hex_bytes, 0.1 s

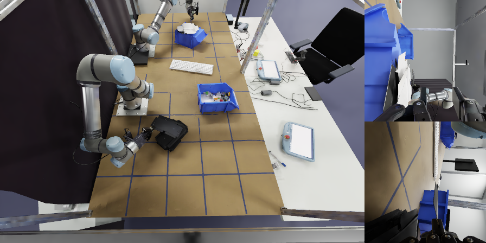R -209 881 453, 54 21 81, 4 -97 23, 1. L 108 807 1774, 16 -8 -98, 4 -100 8, 35. Camera 1018, -1 87 49, 100 1 0

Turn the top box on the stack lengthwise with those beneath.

7707CE7A0812996787FFE800800800800800800982
